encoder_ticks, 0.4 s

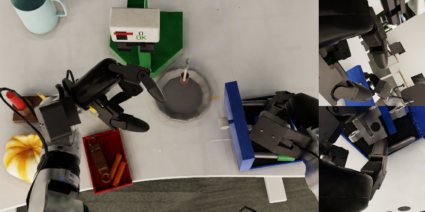R joints 7 -31 11 -1 -32 24 2, 256 -202 24, 7 37 -92, 98 -19 0, 42, tips 2 56 133, -1 109 128, -44 44 62. L joints -36 17 -23 54 -37 -49 -57, 263 31 212, -58 -78 -24, -57 60 -57, 39, tips 15 -57 131, 14 -102 134, -33 -36 59. Camera 65 55 777, 34 -6 -94, -18 -98 0
2127,1700,2175,2041,1689,2326,2074,42,2,56,133,-1,109,128,-44,44,62,1637,2246,1786,2661,1624,1491,1404,39,15,-57,131,14,-102,134,-33,-36,59

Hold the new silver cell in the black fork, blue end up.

2147,1665,2154,1938,1687,2383,2140,0,2,56,132,-1,109,128,-44,44,62,1637,2246,1786,2661,1624,1491,1404,44,15,-57,131,14,-102,134,-33,-36,59
